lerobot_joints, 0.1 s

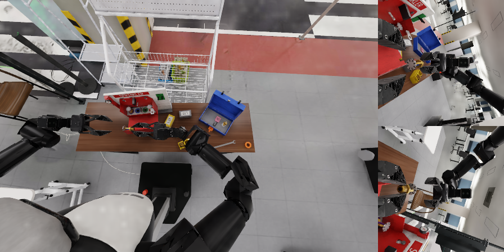R joints -34 -51 69 -99 -34 -25 34, 376 36 254, 6 100 -8, 95 -4 30, 16. L joints -38 67 -67 -86 52 -39 -63, 384 153 267, -4 -99 -16, -96 9 -28, 47. Camera 240 -253 854, 26 0 -97, 2 -100 0
{"right_j1.pos": -33.8, "right_j2.pos": -50.6, "right_j3.pos": 68.6, "right_j4.pos": -99.5, "right_j5.pos": -34.0, "right_j6.pos": -25.2, "right_j7.pos": 33.6, "right_grip.pos": 16, "left_j1.pos": -37.7, "left_j2.pos": 67.2, "left_j3.pos": -67.5, "left_j4.pos": -86.5, "left_j5.pos": 52.0, "left_j6.pos": -39.3, "left_j7.pos": -63.5, "left_grip.pos": 48}

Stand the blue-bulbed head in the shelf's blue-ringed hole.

{"right_j1.pos": -32.8, "right_j2.pos": -49.1, "right_j3.pos": 68.5, "right_j4.pos": -98.6, "right_j5.pos": -34.4, "right_j6.pos": -26.4, "right_j7.pos": 32.2, "right_grip.pos": 0, "left_j1.pos": -37.6, "left_j2.pos": 67.2, "left_j3.pos": -67.5, "left_j4.pos": -86.4, "left_j5.pos": 52.0, "left_j6.pos": -39.3, "left_j7.pos": -63.5, "left_grip.pos": 48}
